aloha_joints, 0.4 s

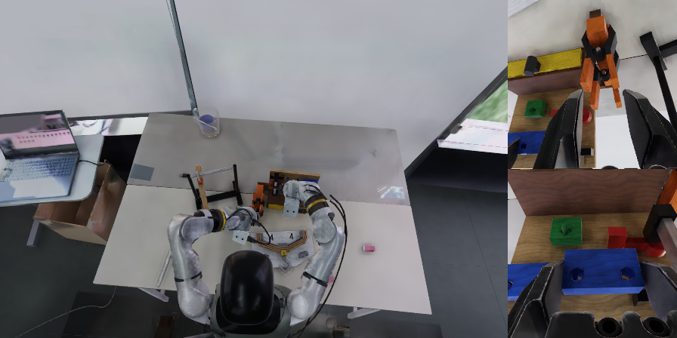R joints -111 -47 111 35 -24 -46 36, 410 -134 165, 50 -2 -87, 9 100 3, 56. L joints -133 36 -125 -11 15 -12 -33, 312 5 150, 48 -16 -86, 33 94 1, 28. Camera -90 -17 1136, 51 2 -86, 4 -100 0
[-2.314, 0.625, -2.173, -0.197, 0.269, -0.206, -0.570, 0.35, -1.945, -0.823, 1.931, 0.613, -0.414, -0.811, 0.633, 0.69]

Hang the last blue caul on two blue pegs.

[-2.314, 0.625, -2.173, -0.197, 0.269, -0.206, -0.570, 0.35, -1.938, -0.821, 1.938, 0.614, -0.417, -0.810, 0.636, 0.18]
